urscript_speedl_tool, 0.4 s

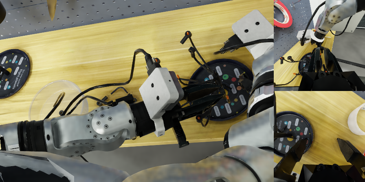R 1 681 351, -18 87 45, 89 -6 46, 82. L -76 564 260, 89 30 34, 33 7 -94, 10. Camera 697, -30 85 43, 94 33 0

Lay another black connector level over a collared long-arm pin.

speedl(in_tool([0.001, -0.001, 0.000, 0.00, 0.00, 0.00]), a=5) # right
rq_move(0) # right
speedl(in_tool([-0.002, -0.001, 0.000, 0.01, -0.03, 0.01]), a=5) # left
rq_move(245) # left
